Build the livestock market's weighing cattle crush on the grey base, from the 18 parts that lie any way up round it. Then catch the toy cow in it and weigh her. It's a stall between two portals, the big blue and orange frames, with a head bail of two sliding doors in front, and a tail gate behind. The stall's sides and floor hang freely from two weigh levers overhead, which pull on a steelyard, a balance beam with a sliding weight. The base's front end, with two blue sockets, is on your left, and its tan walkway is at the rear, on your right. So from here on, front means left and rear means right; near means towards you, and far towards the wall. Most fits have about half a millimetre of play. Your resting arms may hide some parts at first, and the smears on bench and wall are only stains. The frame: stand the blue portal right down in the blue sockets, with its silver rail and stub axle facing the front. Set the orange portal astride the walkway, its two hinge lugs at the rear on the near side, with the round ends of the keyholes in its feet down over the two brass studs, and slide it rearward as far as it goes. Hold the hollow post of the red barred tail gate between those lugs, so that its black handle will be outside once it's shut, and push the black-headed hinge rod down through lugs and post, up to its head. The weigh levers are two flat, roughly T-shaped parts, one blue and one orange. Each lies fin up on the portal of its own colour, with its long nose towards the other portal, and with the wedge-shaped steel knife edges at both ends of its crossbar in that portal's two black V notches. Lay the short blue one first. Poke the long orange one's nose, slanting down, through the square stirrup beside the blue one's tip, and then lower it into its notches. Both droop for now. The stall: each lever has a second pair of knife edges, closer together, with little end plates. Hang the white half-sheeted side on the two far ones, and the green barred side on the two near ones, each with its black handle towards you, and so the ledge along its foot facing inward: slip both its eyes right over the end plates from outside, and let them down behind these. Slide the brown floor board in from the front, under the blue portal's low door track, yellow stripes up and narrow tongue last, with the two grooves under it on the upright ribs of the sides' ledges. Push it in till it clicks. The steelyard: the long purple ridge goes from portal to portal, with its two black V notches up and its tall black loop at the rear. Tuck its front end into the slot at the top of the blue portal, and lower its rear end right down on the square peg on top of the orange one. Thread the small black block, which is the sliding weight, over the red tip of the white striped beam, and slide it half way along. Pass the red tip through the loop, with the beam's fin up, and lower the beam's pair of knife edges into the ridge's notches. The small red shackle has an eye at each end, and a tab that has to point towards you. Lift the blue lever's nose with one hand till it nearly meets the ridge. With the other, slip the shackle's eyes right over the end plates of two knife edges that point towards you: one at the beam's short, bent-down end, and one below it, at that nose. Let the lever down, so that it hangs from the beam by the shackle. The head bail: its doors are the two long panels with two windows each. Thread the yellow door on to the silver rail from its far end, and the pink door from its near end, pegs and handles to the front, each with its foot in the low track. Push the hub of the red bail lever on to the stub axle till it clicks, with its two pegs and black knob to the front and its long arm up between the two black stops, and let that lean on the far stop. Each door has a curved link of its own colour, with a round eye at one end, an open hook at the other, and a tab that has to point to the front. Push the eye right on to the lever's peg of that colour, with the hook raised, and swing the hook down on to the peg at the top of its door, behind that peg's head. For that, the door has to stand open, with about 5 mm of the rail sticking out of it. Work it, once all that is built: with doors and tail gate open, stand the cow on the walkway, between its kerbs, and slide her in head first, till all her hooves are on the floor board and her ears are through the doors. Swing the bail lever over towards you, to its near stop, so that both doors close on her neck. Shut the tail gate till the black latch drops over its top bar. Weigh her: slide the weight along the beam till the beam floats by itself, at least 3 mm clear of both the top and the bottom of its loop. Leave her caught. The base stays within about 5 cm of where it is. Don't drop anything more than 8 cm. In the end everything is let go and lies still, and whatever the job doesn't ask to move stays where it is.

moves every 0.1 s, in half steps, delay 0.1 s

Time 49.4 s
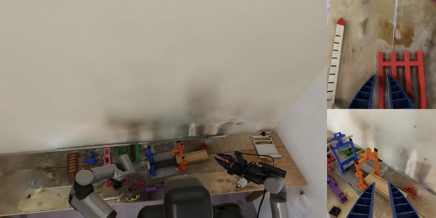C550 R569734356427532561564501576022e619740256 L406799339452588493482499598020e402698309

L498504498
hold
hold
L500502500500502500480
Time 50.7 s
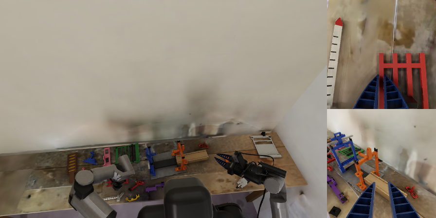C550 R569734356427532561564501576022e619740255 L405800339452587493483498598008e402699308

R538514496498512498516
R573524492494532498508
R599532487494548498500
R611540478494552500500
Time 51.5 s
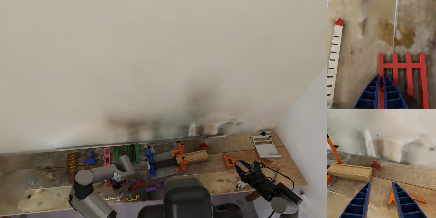C550 R604747351467538587594502535037e605743234 L405800338452587493483498598008e402699308

R610560457494544502500
R606564455494542504500
R602568453496544504500
R597572451494544504500
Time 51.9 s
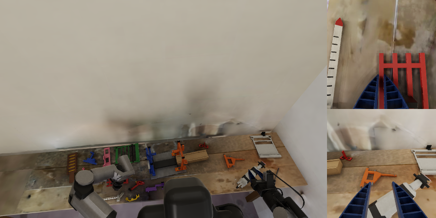C550 R628760343496541591600503503037e595745227 L405800338452587493483498598008e402699308

R593576451494542504500
R590580452494544504500
R586586454494546504500e474504491
R570578467494542504500e486504497
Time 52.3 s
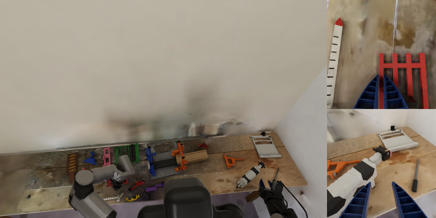C550 R649775333525545586595503470037e586749225 L405800338452587493483498598008e402699308

R557574473490536503500
R547558490492530502500
R540550500494528502500
R534540510496524502500e504526534
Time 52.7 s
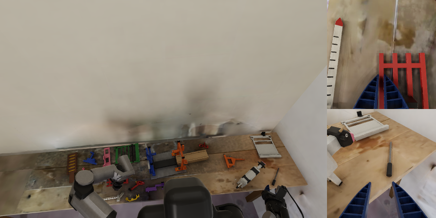C550 R662789327546551572584501446037e584753228 L405800338452587493483498598008e402699308

R529534515498522502500e512520533
R513518513498510500500
R499506510
hold
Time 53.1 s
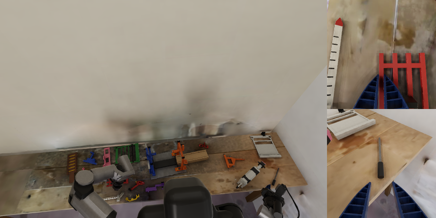C550 R667795329554553565577500436037e585756233 L405800338452587493483498598008e402699308

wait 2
R488484505500488504500
R477466511502476504500
R453440516502462502500
R427426522502454504500e567386437
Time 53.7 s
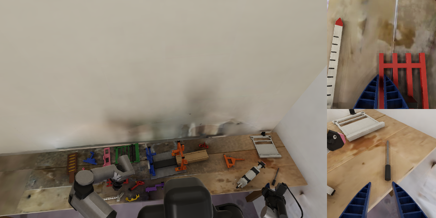C550 R663790332544553573584504446037e590750229 L405800338452587493483499598008e402699308

R411420526502452500500e559386447
R399428523502454498500
R395428527504458500500
R392428529504460498500
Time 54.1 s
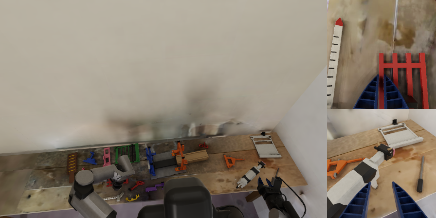C550 R643774338516551585597507477037e600732220 L405800338452587493483499598008e402699308

R388428530504460498500
R386430530506460498500e522470503
R386432532508460496500
R384436532506458498500
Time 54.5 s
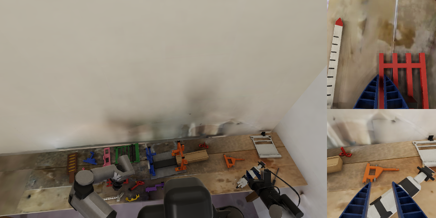C550 R620759344491547588600507507037e604726221 L405800338452587493483499598008e402699308

R382434536508456498500
R384432540510454499500
R380436536512452499500
R378440532512452499500
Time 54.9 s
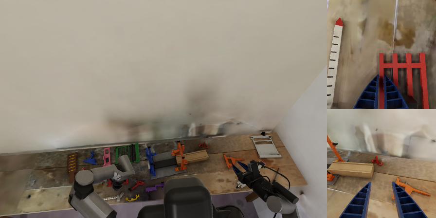C550 R596746351463542583592505538037e612725229 L405800338452587493483499598008e402699308

R381448524512448503500
R385454518514446503500
R427468514512458505500
R457482510510468506500
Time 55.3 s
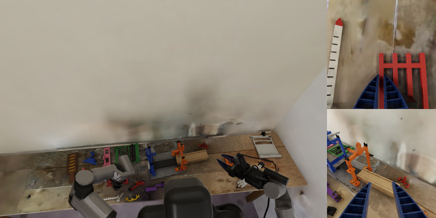C550 R573736355435535567572501569037e622727244 L405800338452587493483499598008e402699308

R486492507504486504500e502526536
R496496504e497516516
R500496502
hold
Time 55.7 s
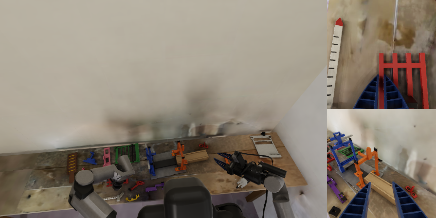C550 R569734356428532561565500576037e623730251 L405800338452587493483499598008e402698308

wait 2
R504502498 L500484500
R508504498 L500466500
R514504499 L504460508516494499493
R516504497e490524505 L507466510530488496493
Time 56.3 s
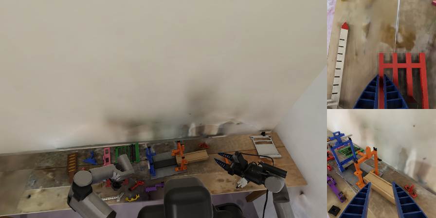C550 R570735356428532561565500576037e623731250 L405796338452588493480497598008e400697306

R518506499500506500500e486526497 L511470511540484492493
R520502501502510498500 L515472515547480490493
R522506497500514498500 L521474525551476487493e469498448
R526508495498516498500 L524476533555474483493e472504453
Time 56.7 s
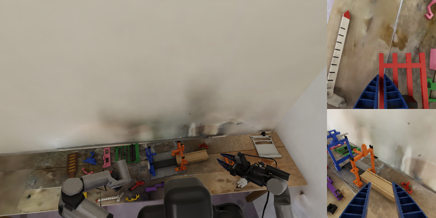C550 R575736356431533565569500573037e620734249 L407791340457589514465470589008e395693297

R532510494498518496500 L526482541553474479493
R536512494498518496500e479512473 L527484551549474476493
R538514492498518498500e477516475 L529486562548474470493
R538510494500518498500 L533490566548474468493
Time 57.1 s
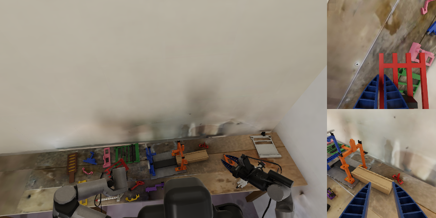C550 R582739355441535573578499563037e617735243 L413787350466585540441448561008e391694290

R540512492500518498500 L533492562546474464493
R538514492500516498500 L543492556542478460493
R538516492498516498500 L542490548538476458493
R539514490498516498500 L546488544536478454493
